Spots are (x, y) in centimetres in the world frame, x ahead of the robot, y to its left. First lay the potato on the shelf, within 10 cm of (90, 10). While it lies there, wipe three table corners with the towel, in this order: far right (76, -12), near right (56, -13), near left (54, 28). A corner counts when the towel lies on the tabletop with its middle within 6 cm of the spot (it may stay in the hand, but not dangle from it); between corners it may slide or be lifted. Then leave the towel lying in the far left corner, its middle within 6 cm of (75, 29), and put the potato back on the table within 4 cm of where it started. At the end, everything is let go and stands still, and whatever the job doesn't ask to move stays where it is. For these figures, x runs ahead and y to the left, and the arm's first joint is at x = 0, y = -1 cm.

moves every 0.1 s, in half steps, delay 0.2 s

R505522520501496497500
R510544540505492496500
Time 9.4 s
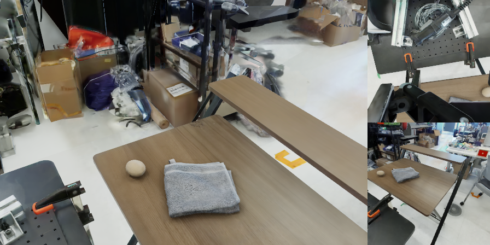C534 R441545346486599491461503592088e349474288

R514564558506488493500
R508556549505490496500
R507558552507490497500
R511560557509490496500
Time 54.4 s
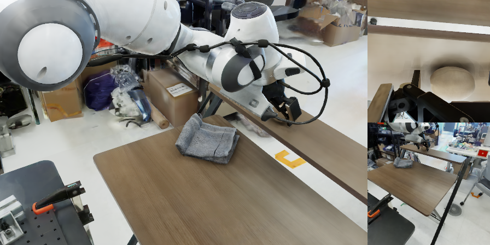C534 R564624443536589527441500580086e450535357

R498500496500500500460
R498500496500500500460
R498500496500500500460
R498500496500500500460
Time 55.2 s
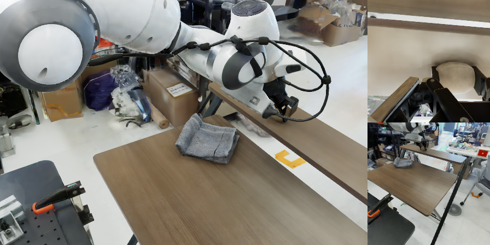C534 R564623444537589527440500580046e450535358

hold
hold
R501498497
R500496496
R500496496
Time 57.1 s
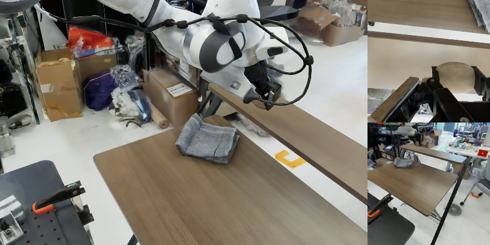C534 R550613441535590528438500578046e444511355

R422504484496496502490
R420504485496494502490
R420506485495494503490
R409510486495492503490
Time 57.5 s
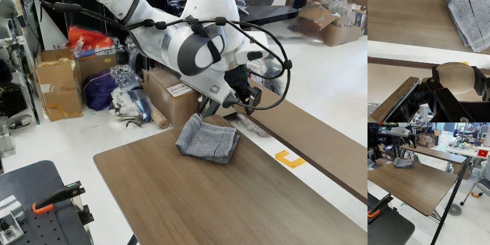C534 R537615438532591527436500576046e439503354

R428506492496494500490
R426508493496494500490
R423510492496492500490
R416514491496492502490
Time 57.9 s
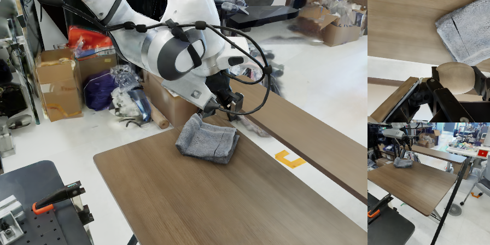C534 R526618435529592526433500574046e436497353

R436508495
R434510496498494501490
R428512497498494501490
R417516497498494501490
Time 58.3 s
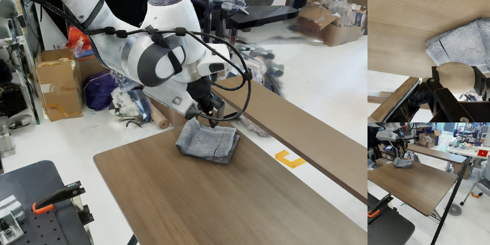C534 R514621433526593525430501571046e432494352

R435510502
R432510501498496501490
R431512499498494501490
R423516497498494501490
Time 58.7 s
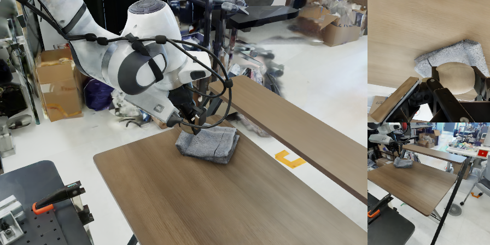C534 R503625430523594524427501569046e429491352

R441510501
R437512503498496501490
R435514502498496501490
R427520499498494501490
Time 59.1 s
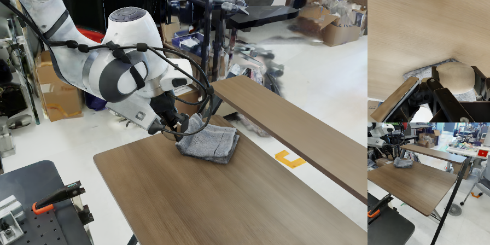C534 R492629428521595523425501566046e426489353

R444512504
R448522503498496501490
R449530504498496501490
R444542502498494501490
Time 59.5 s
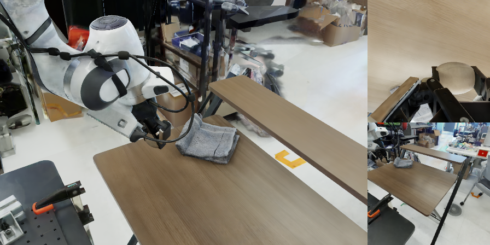C534 R481633426518596522422500563046e424488354

R460534508
R468546513
R481554516499498498490
R486562518
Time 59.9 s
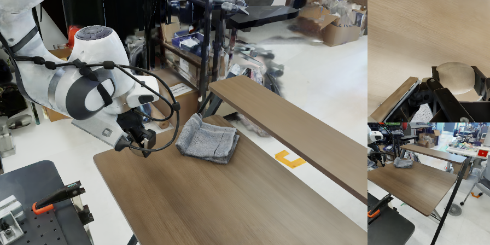C534 R471638423515597521420500560046e423488355

R491560522
R494554525502500499490
R501542526
R507534530
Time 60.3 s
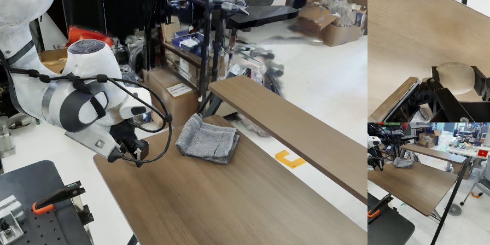C534 R467645421515597520419500559046e423491359

R511530532
R512530534
R512530534
R514530535
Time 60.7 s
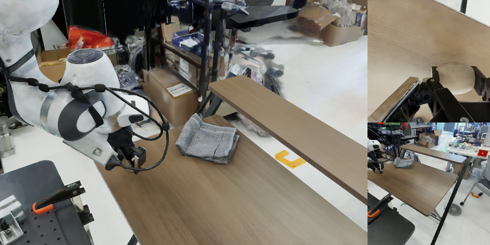C534 R465649420514597519419500559046e424494361

R514530535
R514528535
R514524535
R514520535
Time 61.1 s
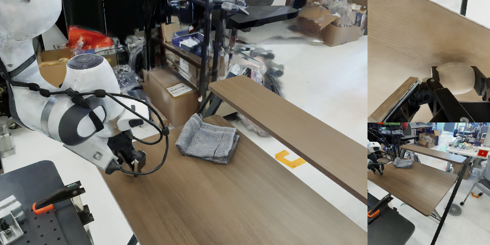C534 R465652420514597519419500558046e425496362

R514514535
R514512535
R514512535
R512512530
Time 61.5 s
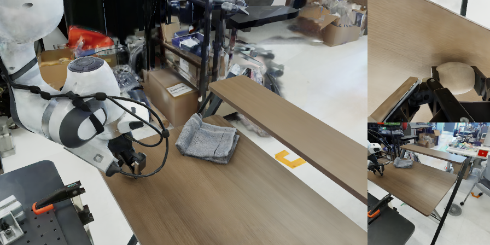C534 R465653420514597519419500558046e425497363

R510510522
R508506512
R504500505
hold
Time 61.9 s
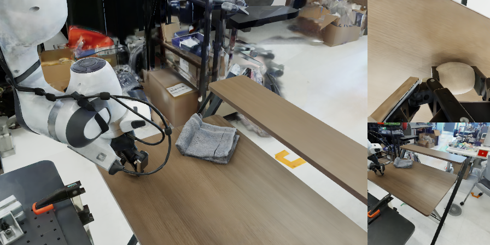C534 R466655424515597520419500559046e425499364

R499496498
R498496496
R496496497
R496496497
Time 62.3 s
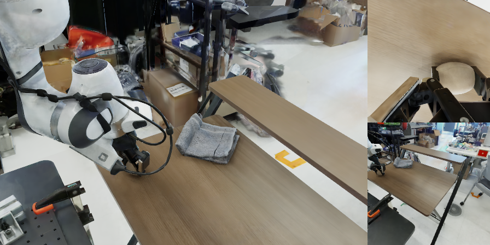C534 R467655425515597521419500559046e426500365

R496496497
R496496497
R496496497
R496496497
R496496497500498500530
R496496497500498500530
R498496496500500500530
R498496496500500500521
R499496498500500500511
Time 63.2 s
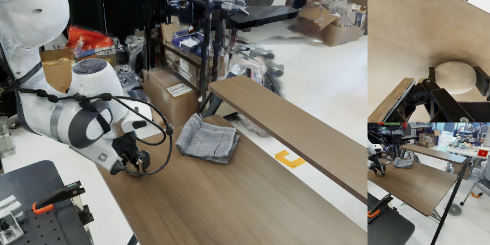C534 R467655425515597521419500559059e426500365

hold
hold
hold
hold
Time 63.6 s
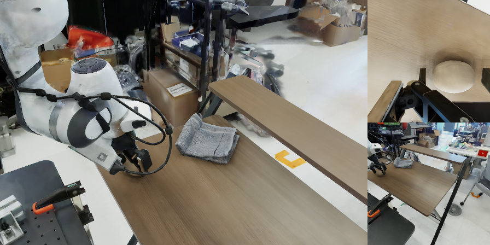C534 R467654424515597521419500559074e425500364

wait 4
R497468493
R491436486
R485406478500500500514
R480388472498500501513
R477382465496500502510
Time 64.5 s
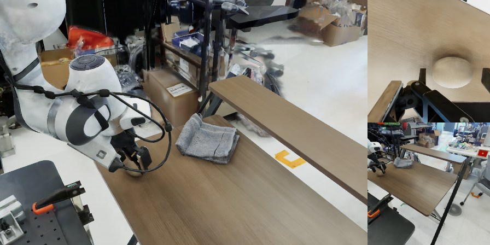C534 R467651424516596522419500559076e424497363

R474380464
R476414469
R481448478
R484478485
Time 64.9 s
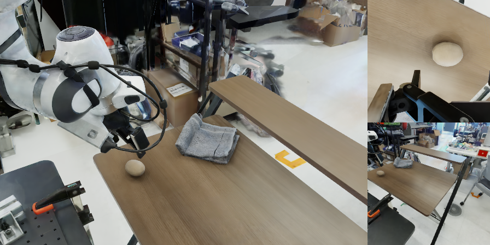C534 R465635422517596522420500559088e419485355

R489496492
R494502496
R496502500
hold
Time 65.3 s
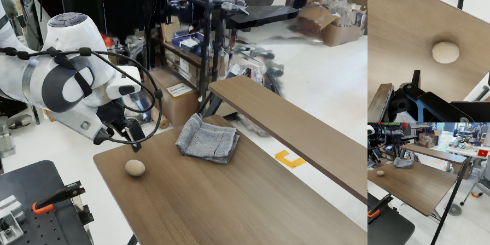C534 R464630419516596522420500560088e416480350

hold
R504498503
R505498502
R507498501
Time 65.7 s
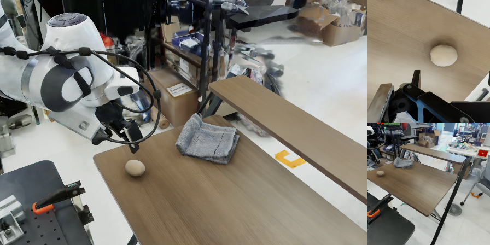C534 R462631419515597521419500559088e415480350

R505500502
hold
hold
hold
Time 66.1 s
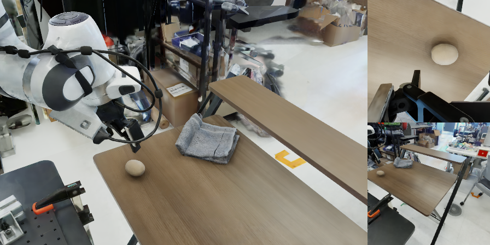C534 R463630419515597521419500559088e416480350

hold
hold
hold
hold
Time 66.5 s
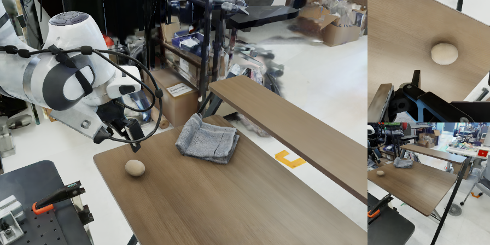C534 R463630419515597521419500559088e416480350

hold
hold
hold
hold
